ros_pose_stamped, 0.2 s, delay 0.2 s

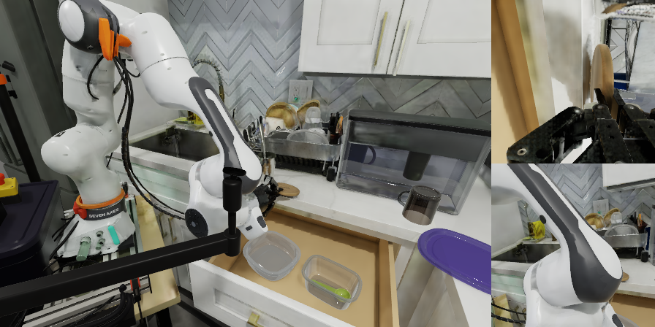R 500 -255 264, 89 38 -24, 23 10 97, 10. Camera 110 -771 664, 42 80 -42, 89 -46 0
pose: {position: {x: 0.4997, y: -0.2551, z: 0.2645}, orientation: {x: 0.435, y: 0.658, z: 0.513, w: 0.339}}
gripper: {position: 0.0104}

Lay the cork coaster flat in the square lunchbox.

pose: {position: {x: 0.4810, y: -0.2673, z: 0.2816}, orientation: {x: 0.441, y: 0.660, z: 0.507, w: 0.336}}
gripper: {position: 0.0002}
